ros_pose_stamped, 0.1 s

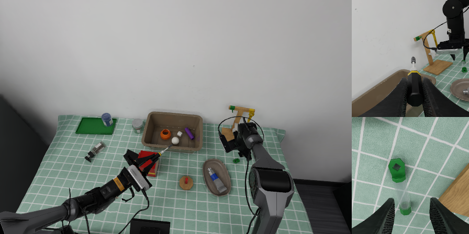R 428 -337 74, 15 -17 -97, 94 33 9, 38. L 266 47 249, 72 -69 -1, -66 -69 -31, 14. Camera -58 -51 872, 65 4 -76, 7 -100 1
right_pose: {position: {x: 0.4279, y: -0.3369, z: 0.0740}, orientation: {x: 0.577, y: 0.808, z: -0.026, w: 0.114}}
right_gripper: {position: 0.0379}
left_pose: {position: {x: 0.2659, y: 0.0467, z: 0.2488}, orientation: {x: 0.610, y: -0.365, z: 0.686, w: 0.156}}
left_gripper: {position: 0.0144}

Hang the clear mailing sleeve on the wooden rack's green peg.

right_pose: {position: {x: 0.4221, y: -0.3552, z: 0.0657}, orientation: {x: 0.528, y: 0.842, z: -0.057, w: 0.092}}
right_gripper: {position: 0.0391}
left_pose: {position: {x: 0.2659, y: 0.0468, z: 0.2489}, orientation: {x: 0.610, y: -0.365, z: 0.686, w: 0.155}}
left_gripper: {position: 0.0000}
